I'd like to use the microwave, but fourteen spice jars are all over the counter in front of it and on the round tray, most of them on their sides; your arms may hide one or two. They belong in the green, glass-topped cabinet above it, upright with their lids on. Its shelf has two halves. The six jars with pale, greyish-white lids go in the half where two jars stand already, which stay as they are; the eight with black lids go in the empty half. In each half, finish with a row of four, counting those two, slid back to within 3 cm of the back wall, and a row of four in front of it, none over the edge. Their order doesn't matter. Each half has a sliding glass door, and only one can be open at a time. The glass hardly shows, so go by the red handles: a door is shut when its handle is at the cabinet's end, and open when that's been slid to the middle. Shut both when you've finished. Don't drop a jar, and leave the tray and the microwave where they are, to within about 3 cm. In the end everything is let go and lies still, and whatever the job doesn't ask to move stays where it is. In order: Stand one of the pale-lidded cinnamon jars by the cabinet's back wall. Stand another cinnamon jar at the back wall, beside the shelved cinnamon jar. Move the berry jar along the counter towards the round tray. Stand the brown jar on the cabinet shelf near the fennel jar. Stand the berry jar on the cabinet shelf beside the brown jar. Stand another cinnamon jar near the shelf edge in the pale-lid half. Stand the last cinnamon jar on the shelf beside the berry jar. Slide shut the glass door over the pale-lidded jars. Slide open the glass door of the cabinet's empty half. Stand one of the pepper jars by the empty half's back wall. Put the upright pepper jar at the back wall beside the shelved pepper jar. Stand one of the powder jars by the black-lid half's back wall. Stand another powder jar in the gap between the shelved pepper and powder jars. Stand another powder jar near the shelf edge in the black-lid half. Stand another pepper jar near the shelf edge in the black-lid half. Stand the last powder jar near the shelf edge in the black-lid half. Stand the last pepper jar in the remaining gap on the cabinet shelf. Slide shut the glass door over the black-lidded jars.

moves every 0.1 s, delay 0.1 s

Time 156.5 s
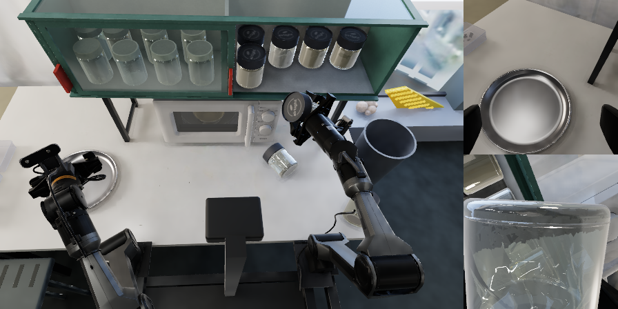C557 R556647390473525593455582464084 L396659341454555570583499555099

R503486501504502502490
R503487501504502500490
R503488501503501500490
R502489500
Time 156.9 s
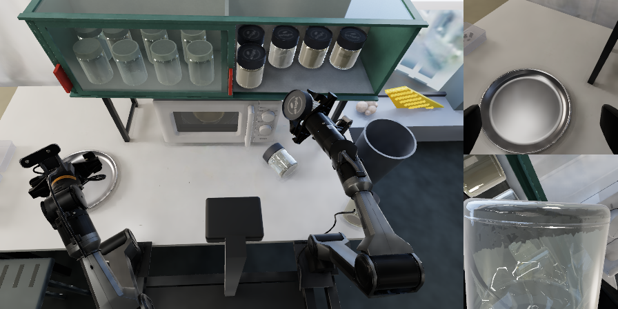C557 R556646391473524593453582466084 L396659341454555570583499555099

R501492500
R500496499
R500498499
hold
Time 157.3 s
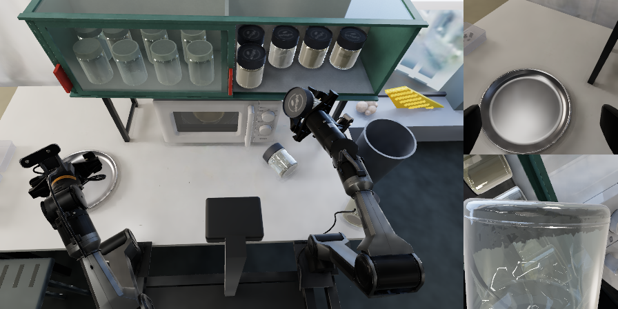C557 R556644391474522594453582467084 L396659341454555570583499555099

hold
R498493506499502511490
R497487512497505522490
R495483518496506531490
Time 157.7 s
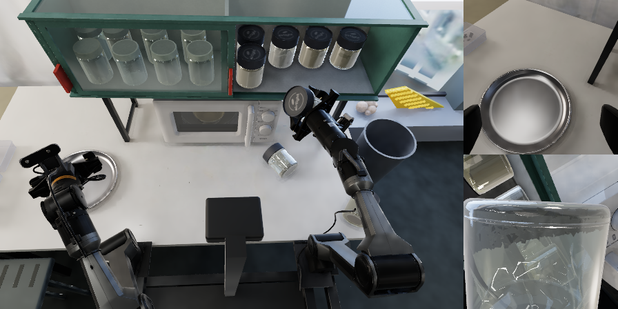C557 R556641392474520594445577468084 L396659341454555570583499555099

R496485521495507534490
R496488523495506534490
R496489524494507536490
R495491527493507536490
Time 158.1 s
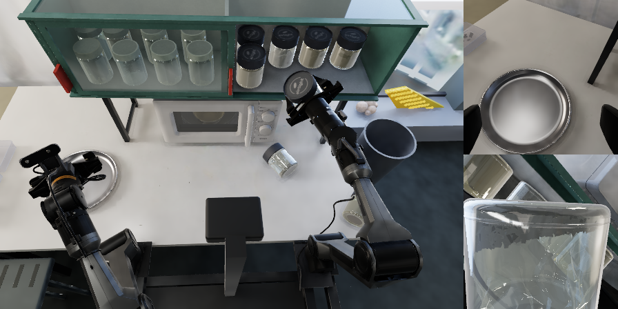C557 R555636399474517595419550469084 L396659341454555570583499555099

R494494529493507536490
R494499535492506534490
R493504539492506532490
R492506541493505525490
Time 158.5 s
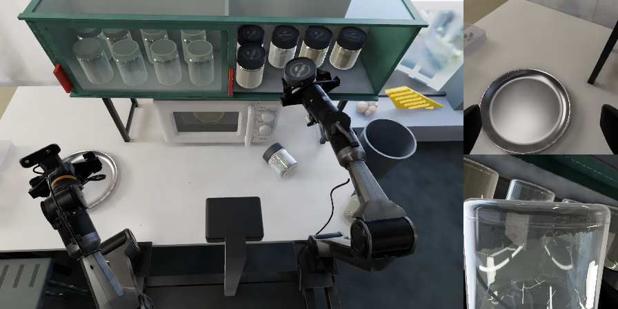C557 R553635410475516596405514473084 L396659341454555570583499555099

R492507542495504517490
R492507539497503509490
R492506537499502505490
R493509529499501503490
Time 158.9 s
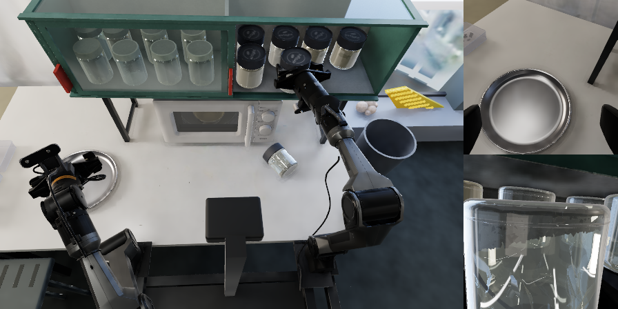C557 R550637423477517596403501476084 L396659341454555570583499555099

R494511523
R496512514498501501490
R497511508
R497508504498501501505
